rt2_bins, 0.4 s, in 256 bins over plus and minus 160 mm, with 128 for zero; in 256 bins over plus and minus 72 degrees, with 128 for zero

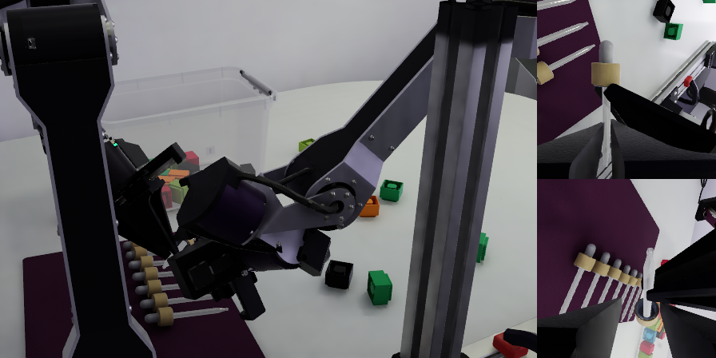R 238 148 107, 84 24 -49, 45 21 87, 33. L 226 172 121, -53 -41 -75, -32 -71 62, 5. Camera -355 355 518, 79 -42 -46, -47 -88 0

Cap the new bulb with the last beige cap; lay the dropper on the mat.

0 127 128 129 128 128 128 152 128 128 128 128 128 128 255
